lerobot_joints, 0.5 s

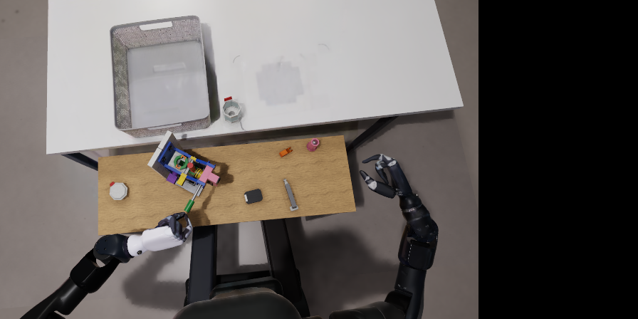R joints 7 -35 -27 -5 26 -9 33, 333 -363 188, 29 91 31, 85 -39 35, 19, tips -54 92 159, -59 133 171, -48 91 112, -66 101 104, -85 106 97. L joints -18 56 -48 -18 108 4 48, 296 115 105, 73 -61 -31, -52 -79 32, 0, tips -4 104 160, -6 136 166, 13 109 112, 26 107 111, 47 108 113. Camera 208 -24 1061, 22 -3 -97, -16 -99 -1
{"right_j1.pos": 7.2, "right_j2.pos": -35.0, "right_j3.pos": -26.9, "right_j4.pos": -4.9, "right_j5.pos": 26.1, "right_j6.pos": -9.4, "right_j7.pos": 32.9, "right_grip.pos": 20, "right_thumb_x.pos": -54.2, "right_thumb_y.pos": 91.8, "right_thumb_z.pos": 158.8, "right_index_x.pos": -58.7, "right_index_y.pos": 132.9, "right_index_z.pos": 171.0, "right_middle_x.pos": -48.0, "right_middle_y.pos": 90.7, "right_middle_z.pos": 112.0, "right_ring_x.pos": -65.8, "right_ring_y.pos": 100.6, "right_ring_z.pos": 103.9, "right_little_x.pos": -84.5, "right_little_y.pos": 105.7, "right_little_z.pos": 96.6, "left_j1.pos": -17.6, "left_j2.pos": 56.2, "left_j3.pos": -48.1, "left_j4.pos": -18.1, "left_j5.pos": 108.4, "left_j6.pos": 4.0, "left_j7.pos": 47.5, "left_grip.pos": 0, "left_thumb_x.pos": -4.4, "left_thumb_y.pos": 103.7, "left_thumb_z.pos": 160.1, "left_index_x.pos": -5.7, "left_index_y.pos": 135.6, "left_index_z.pos": 165.6, "left_middle_x.pos": 12.7, "left_middle_y.pos": 109.1, "left_middle_z.pos": 112.4, "left_ring_x.pos": 26.4, "left_ring_y.pos": 106.5, "left_ring_z.pos": 111.1, "left_little_x.pos": 46.8, "left_little_y.pos": 108.4, "left_little_z.pos": 113.3}

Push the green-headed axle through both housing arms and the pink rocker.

{"right_j1.pos": 7.2, "right_j2.pos": -35.0, "right_j3.pos": -26.9, "right_j4.pos": -5.0, "right_j5.pos": 26.1, "right_j6.pos": -9.4, "right_j7.pos": 32.9, "right_grip.pos": 26, "right_thumb_x.pos": -54.1, "right_thumb_y.pos": 92.7, "right_thumb_z.pos": 158.5, "right_index_x.pos": -58.7, "right_index_y.pos": 132.6, "right_index_z.pos": 170.9, "right_middle_x.pos": -48.0, "right_middle_y.pos": 90.7, "right_middle_z.pos": 111.9, "right_ring_x.pos": -65.8, "right_ring_y.pos": 100.6, "right_ring_z.pos": 103.9, "right_little_x.pos": -84.5, "right_little_y.pos": 105.7, "right_little_z.pos": 96.6, "left_j1.pos": -20.4, "left_j2.pos": 53.8, "left_j3.pos": -48.2, "left_j4.pos": -16.3, "left_j5.pos": 108.0, "left_j6.pos": 2.1, "left_j7.pos": 46.3, "left_grip.pos": 0, "left_thumb_x.pos": -4.4, "left_thumb_y.pos": 103.6, "left_thumb_z.pos": 160.1, "left_index_x.pos": -5.7, "left_index_y.pos": 135.4, "left_index_z.pos": 165.5, "left_middle_x.pos": 12.6, "left_middle_y.pos": 109.2, "left_middle_z.pos": 112.4, "left_ring_x.pos": 26.4, "left_ring_y.pos": 106.5, "left_ring_z.pos": 111.1, "left_little_x.pos": 46.8, "left_little_y.pos": 108.4, "left_little_z.pos": 113.3}
